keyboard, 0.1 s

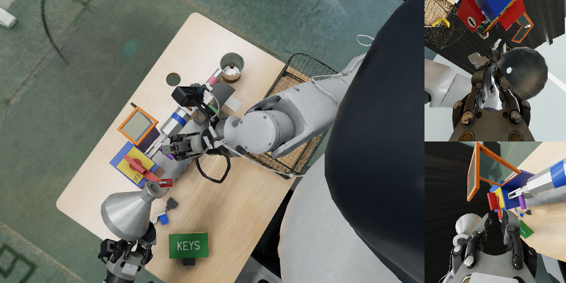R -98 768 140, -82 57 -3, 54 79 29, 25. L -147 781 -25, 40 0 92, -71 -64 31, 3. Camera 1107, 0 98 20, 100 0 0

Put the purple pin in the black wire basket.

R> d1 f12 s2 i4 q1 l1 z2 L> x3
